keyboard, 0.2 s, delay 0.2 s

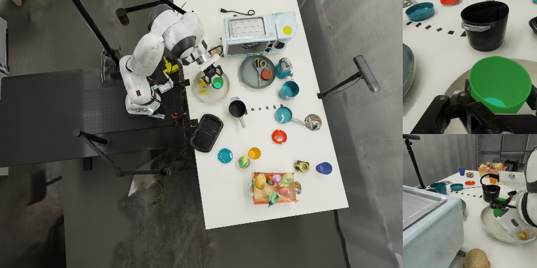R 109 1369 571, 54 51 -67, -81 11 -57, 67. Camera 1449, 0 99 17, 100 0 0

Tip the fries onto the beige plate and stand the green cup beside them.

> d3 f5 s3 k2 q1 x39
